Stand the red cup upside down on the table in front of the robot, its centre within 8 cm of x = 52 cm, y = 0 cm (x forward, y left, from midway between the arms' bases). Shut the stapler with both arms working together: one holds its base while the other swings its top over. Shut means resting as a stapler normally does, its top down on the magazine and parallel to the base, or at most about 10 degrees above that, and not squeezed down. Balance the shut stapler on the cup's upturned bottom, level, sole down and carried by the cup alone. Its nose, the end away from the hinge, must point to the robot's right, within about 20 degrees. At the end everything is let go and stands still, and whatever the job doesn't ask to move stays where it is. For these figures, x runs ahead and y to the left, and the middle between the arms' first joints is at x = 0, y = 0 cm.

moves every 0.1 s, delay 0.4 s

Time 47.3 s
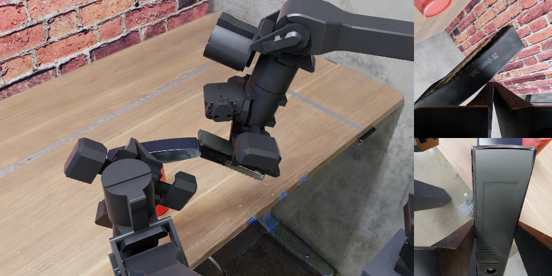C539 R510626390470595500495498600033 L469615390486500599416446488000

L500516500
L500515500
L500512500
L503511500500501500500
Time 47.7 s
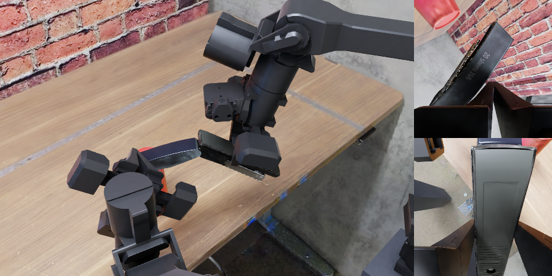C539 R510626390470595500495498600033 L469620389485500599416446488000

L505512500
L507514500500502500500
L507514500
L506514500500502500500
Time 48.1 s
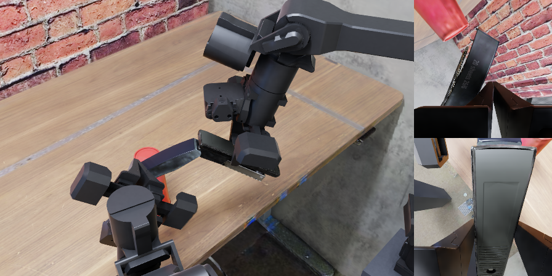C539 R510626390470595500495498600033 L469626389486500599416446488000

L507514501
L508514501500502500500
L506510500
L506509500
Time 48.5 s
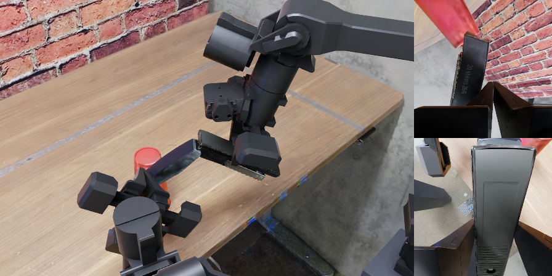C539 R510626390470595500495498600033 L471631389487500599416446489000

L509509501500501500500
L512509501
L512510501500502500500
L512510501
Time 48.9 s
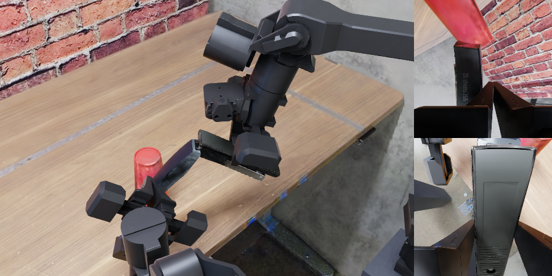C539 R510626390470595500495498600033 L474636390489500599416446491000

L512510501500502500500
L512510500
L508508500
L510505501
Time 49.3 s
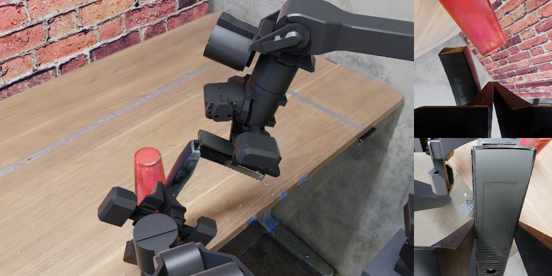C539 R510626390470595500495498600033 L478639390491500600416446492000

L513505501
L515505501
L515505501
L514504501
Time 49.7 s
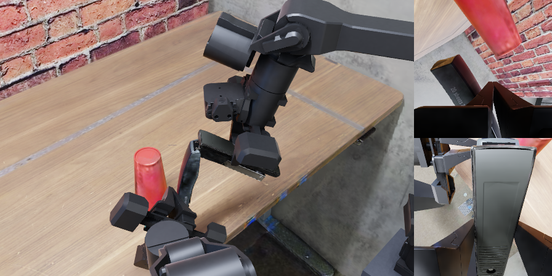C539 R510626390470595500495498600033 L483643390493500600416446494000

L514504501
L514505501
L511503501
L511501501
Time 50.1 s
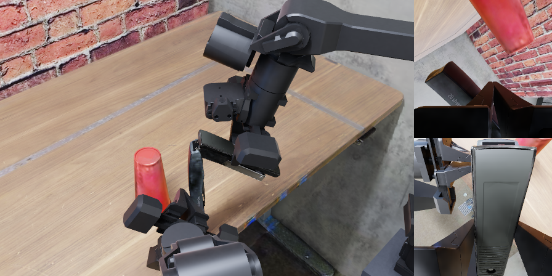C539 R510626390470595500495498600033 L488644390493500600416446494000

L513499501
L515498501
L515497501
L515498501
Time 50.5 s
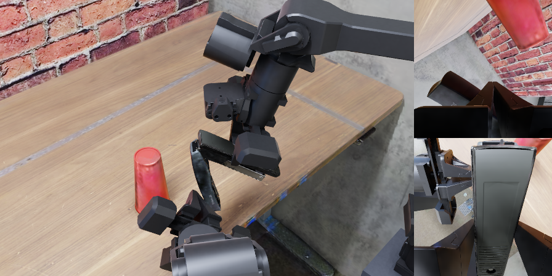C539 R510626390470595500495498600033 L493645391492500600416446494000

L515498501
L514497502500500499500
L511497502
L511495501
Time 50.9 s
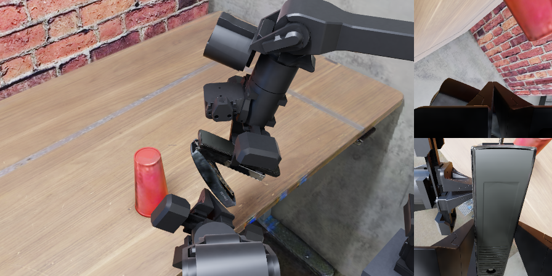C539 R510626390470595500495498600033 L499645391492500600416446494000

L512494501
L514492502
L513492502
L511493501
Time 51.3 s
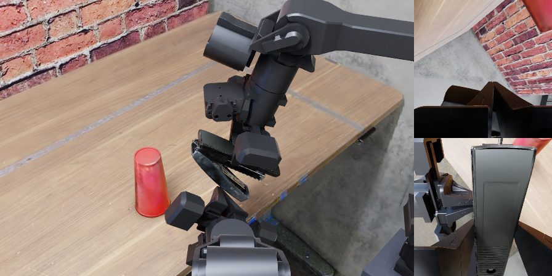C539 R510626390470595500495498600033 L504644392493500600416446494000

L510493501
L510491501
L507494501
L503496501
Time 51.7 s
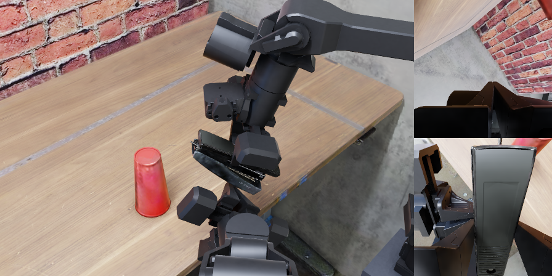C539 R510626390470595500495498600033 L509641392492500600416446494000

L503497501
L500501496501500500514
L497505492501500500510
L497507490500501499508
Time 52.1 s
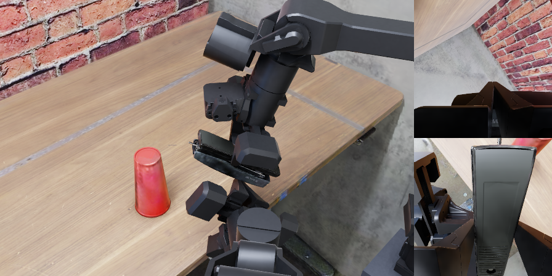C539 R510626390470595500495498600033 L512639392492501600416446494000

L496507491
L498504495
L500501495501500500540
L501500493501500501540
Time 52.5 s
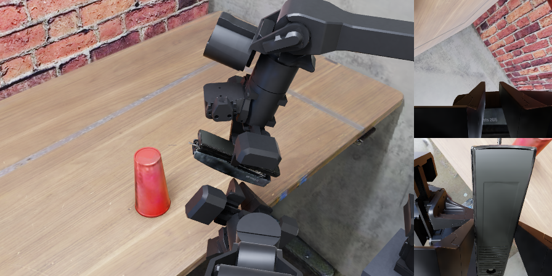C539 R510625390470595500495498600033 L511640390492500600416446493011

L500501491500500501540
L501500492500500500521
L500500493501500500508
L500500494
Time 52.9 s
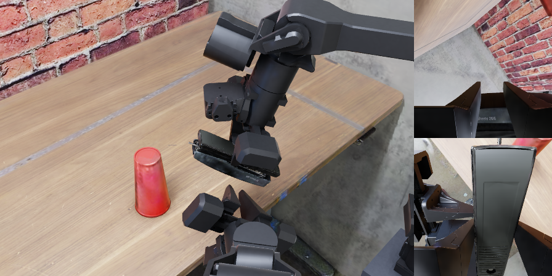C539 R510625390470595500495498600033 L511641388493500600416446494034

L500500495
L501501495
L501500495
L500500495
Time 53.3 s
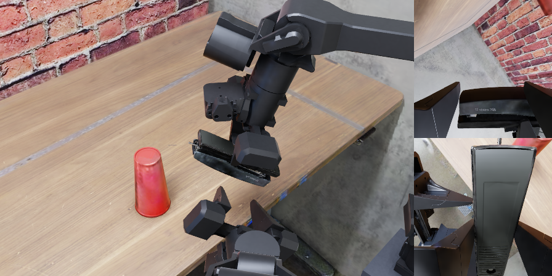C539 R510625390469595500495498600033 L511641385493499600416446494065

L500500495
L500500496
L500499496501499500500
L501499496
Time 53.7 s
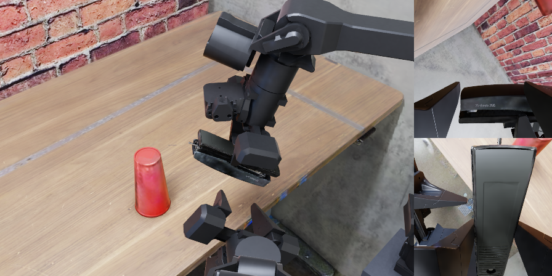C539 R510625390469595500495498600033 L511641383493499600416446494065

L501500495
L501501495
L500500495
L500500497
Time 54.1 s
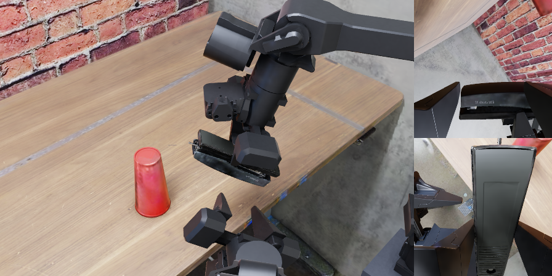C539 R510625390469595500495498600033 L511641381493498600416446493065

hold
hold
hold
hold
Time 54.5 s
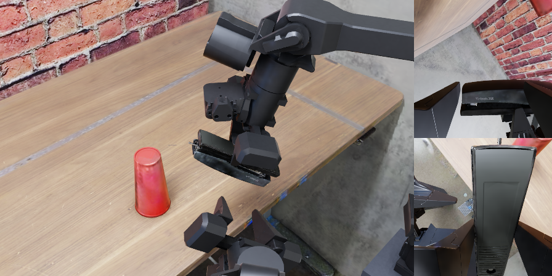C539 R510625390469595500495498600033 L511641379493498600416446493065

hold
R500500499508478500490 L495497499500506498500
R500499499516456500490 L492494499499511496500
R500500500520444499490 L490493499498513494500
R499500500519445499490 L491492499498513493500
R499500501519445500490 L490492499499513494500
R499500500519444500490 L490492499499513494500
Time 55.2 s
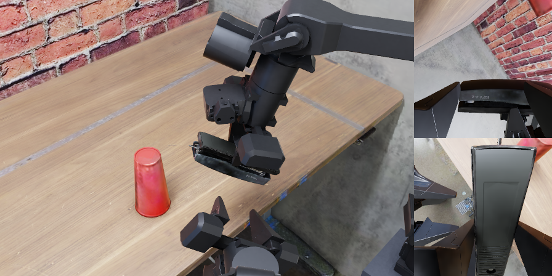C539 R510626390470595500477493597033 L510640379497498600415447496065

R499505504513466501490 L494494499500508496500
R498509507505488503490 L499498500500503498500
R498513508500499504490
R497511508501498505490
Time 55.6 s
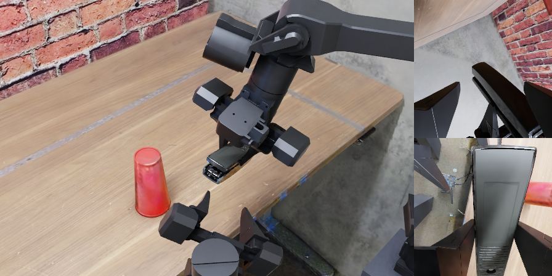C539 R510626390470595501416473547033 L506638379514500599411455513065

R497512507501498504490
R498510507501499503490
R499509506501499503490
R499504504
